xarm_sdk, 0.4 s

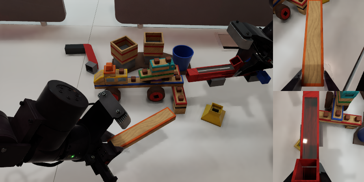R 361 -222 146, -9 52 -85, 99 17 0, 24. L 164 75 112, 39 -58 -71, -83 -56 0, 31. Camera -74 40 533, 68 -2 -74, 0 -100 2
right.set_servo_cartesian([360.8, -222.4, 145.7, 179.7, -31.6, 100.0])
right.set_gripper_position(233)
left.set_servo_cartesian([164.4, 75.5, 112.2, 180.0, -44.4, -56.0])
left.set_gripper_position(301)

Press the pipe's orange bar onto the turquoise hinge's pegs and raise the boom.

right.set_servo_cartesian([330.3, -181.7, 143.9, 181.0, -32.5, 118.0])
right.set_gripper_position(0)
left.set_servo_cartesian([164.3, 75.5, 112.0, 180.0, -44.4, -56.1])
left.set_gripper_position(0)
